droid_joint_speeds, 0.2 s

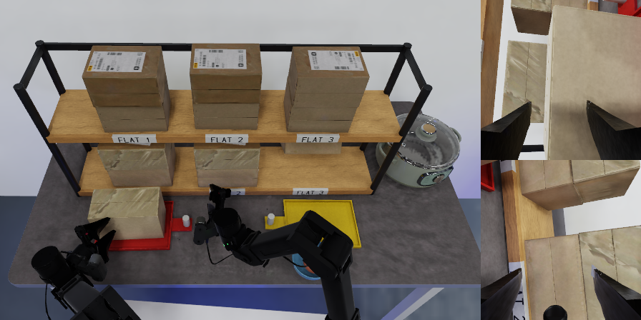R joints 56 110 51 45 31 -72, 359 56 117, 89 39 -24, 30 -10 95, 73. L joints 52 49 4 28 75 101, 242 330 133, 90 -42 -13, -17 -5 -98, 55. Camera -246 -16 1084, 61 -1 -79, 2 -100 2

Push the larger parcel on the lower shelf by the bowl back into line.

[-0.29, -0.24, -0.23, 0.00, -0.17, 0.08, 0.15, -0.72, -0.29, 0.00, -0.17, -0.30, -0.21, 0.46]
